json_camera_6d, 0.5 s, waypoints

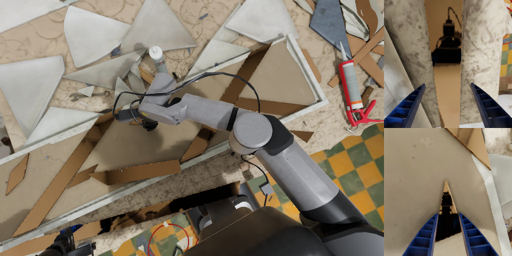R -203 -36 723, -41 17 90, -21 -97 9, 37. L -462 456 697, 0 10 99, 26 96 -10, 79. Camera 795, 0 -10 -100
{"right": {"position": [-0.203, -0.036, 0.723], "rotation": [-0.888, 0.149, -0.435, -0.209, -0.974, 0.093], "gripper": 0.037}, "left": {"position": [-0.462, 0.456, 0.697], "rotation": [0.966, -0.256, 0.024, 0.258, 0.961, -0.101], "gripper": 0.079}}

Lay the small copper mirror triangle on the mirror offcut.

{"right": {"position": [-0.172, -0.040, 0.683], "rotation": [-0.847, 0.284, -0.450, -0.360, -0.928, 0.092], "gripper": 0.000}, "left": {"position": [-0.462, 0.456, 0.697], "rotation": [0.966, -0.257, 0.025, 0.258, 0.961, -0.102], "gripper": 0.080}}
